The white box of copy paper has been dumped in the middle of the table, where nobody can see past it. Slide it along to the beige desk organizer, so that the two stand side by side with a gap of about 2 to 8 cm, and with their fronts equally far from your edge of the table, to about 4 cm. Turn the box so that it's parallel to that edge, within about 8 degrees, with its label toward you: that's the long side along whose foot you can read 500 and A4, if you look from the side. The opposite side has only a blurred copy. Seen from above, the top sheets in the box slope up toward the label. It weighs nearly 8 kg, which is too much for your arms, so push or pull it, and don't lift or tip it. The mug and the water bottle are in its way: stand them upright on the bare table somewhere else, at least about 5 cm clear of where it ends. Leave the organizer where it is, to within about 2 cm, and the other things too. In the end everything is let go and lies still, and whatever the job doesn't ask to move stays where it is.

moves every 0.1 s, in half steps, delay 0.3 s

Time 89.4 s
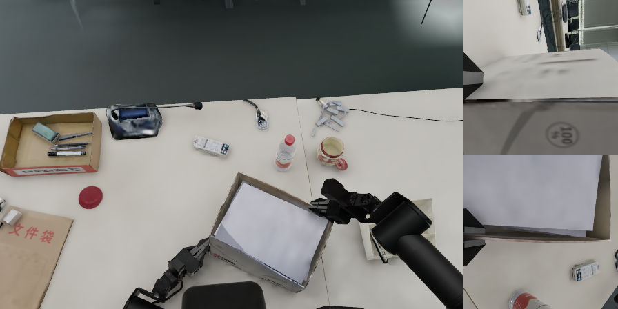C567 R560780325442578523540503592007e626716238 L481817307569517571572502430000e417772196

R519500519504500496500 L542502470500506496500
R521500521504498496500 L544500468500504496500
R521500523 L544500468498504496500
R523500521504500496500 L544500466498506494500
R521500521502498496500 L544500468500506496500e500500498
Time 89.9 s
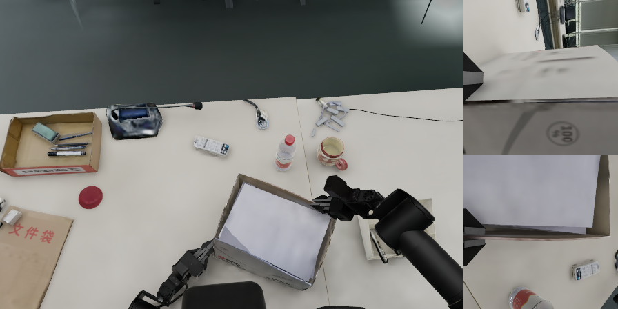C567 R562780327441578522537502593007e626714240 L484817305567515573573502432000e417772196

R521500521 L544500468500504496500e498500500
R521500521504500496500 L544500468500506496500
R521500521504500498500 L544500468500506496500
R521502521502498496500 L542500470500506496500
R521502521 L542500470500504496500
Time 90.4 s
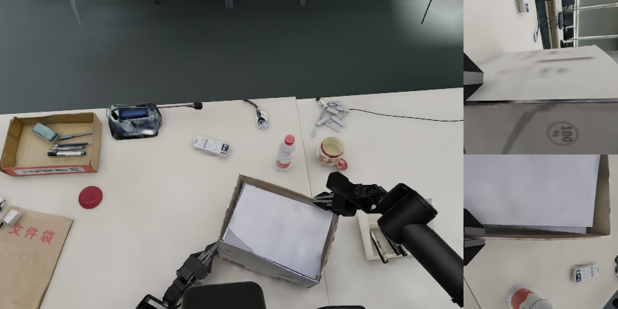C567 R564780329441578519533502594007e626710243 L487817303565513575576501435000e418772195

R519502519504500496500 L542500470
R519502519504500498500 L542500470500504498500e498500500
R521502519502498496500 L542500470e496500502
R521502519 L544500470498506498500
R521502521502500496500 L544500470498506498500
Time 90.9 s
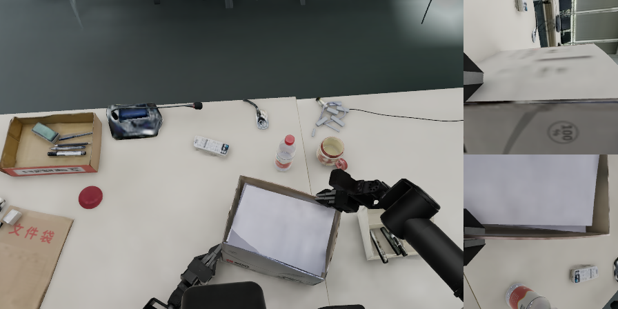C567 R565779331440578517529501596007e626707246 L489817302562511578578501437000e421772194

R519502521502500498500 L544498472498504498500
R519502519502500498500 L544498472
R519502519504498496500 L544498472498504498500e498500502
R519502519 L544498470e496500504
R519502521502500496500 L544498470500506498500
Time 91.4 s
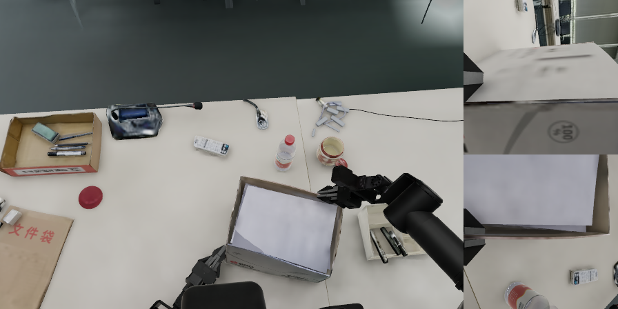C567 R567779333439578514525502597007e625703250 L492817300560511579580501440000e421772194

R517502521502500498500 L544498472500506498500
R517502519502498498500 L544498472498506498500
R519502519 L544498472498504498500
R517502519502500496500 L544498472e500502502
R517502521502500496500 L546496472498504496500e496502506
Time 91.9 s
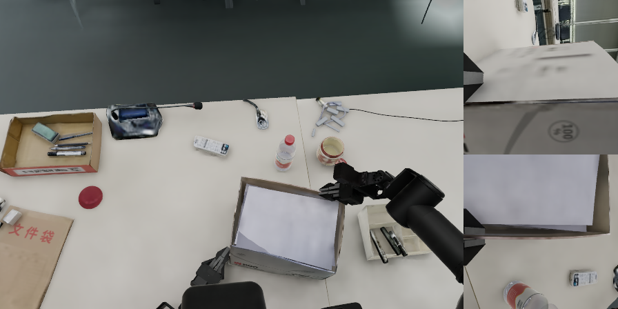C567 R569779335439578512521501598007e624700253 L495818299557511581582501442000e421773194

R517502521502498498500 L546496472500506498500
R517500521 L544496472500506498500
R517500521502500498500 L544496472498506498500
R515500521504500498500 L543496474498504498500
R515500521504500496500 L543496474e504502504
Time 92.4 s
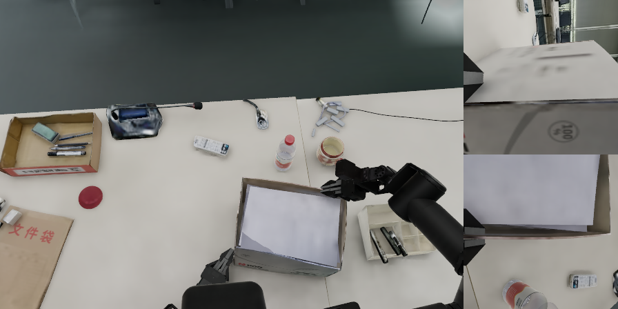C567 R570779337438578509516502599006e622698257 L498818298554511583584501445000e422773195

R515500521502500496500 L543496474500504496500e500504508
R513500521502498498500 L543496474500506496500
R513500521 L541496474498506498500
R513500521504500498500 L541496476498504498500
R513500521502498498500 L543496476
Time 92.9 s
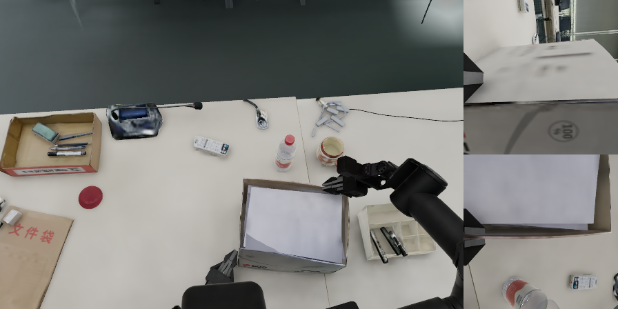C567 R572779340438578507513501599006e621696261 L501818297551510585586501448000e423774195

R513500521 L543494476500504498500e502504508
R513500521502500498500 L543494476e499504510
R513500521504498498500 L543494476500506498500
R511500519 L541494478
R511500519502500498500 L541494480500504498500
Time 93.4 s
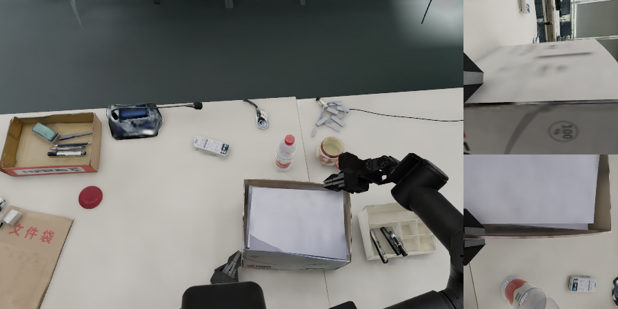C567 R573779342438578504509502600006e619696265 L504818296548511587587501451000e425774196

R511500521502498500500 L541494480500502498500
R511500521 L543494480e503506512
R511500521502500498500 L543494480498504498500e497508518
R509500520502498498500 L543494482500506498500
R509500520 L541494482
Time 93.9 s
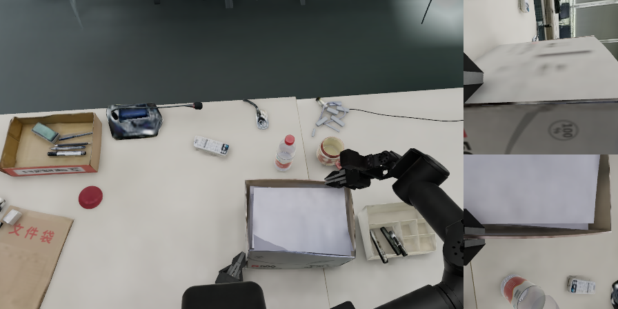C567 R574779344438578502504501600006e617696269 L508817295546511588589501454000e427775196

R507500518504500500500 L541492482500504498500
R507498518504498500500 L541492484500502498500
R507498518 L541492484e507506512
R507500518502498498500 L541492484500504498500e503508518
R507498518 L541492484500504498500
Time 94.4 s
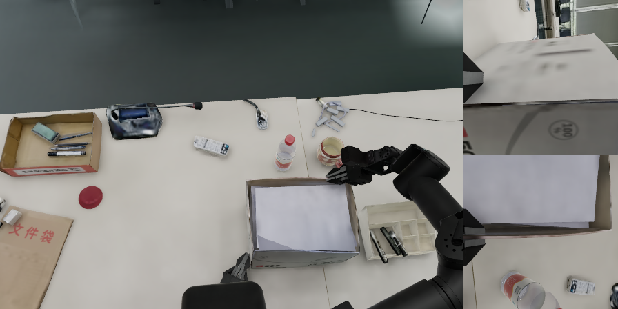C567 R575779347438578500501501600006e615696272 L511817294543511589590501456000e427776199

R505500518502498500500 L541492484
R505498520502498500500 L541492486500504498500
R505500520502498500500 L541492486500502498500
R505498520502498500500 L541490488e507508520
R503500514 L535492488e497508524
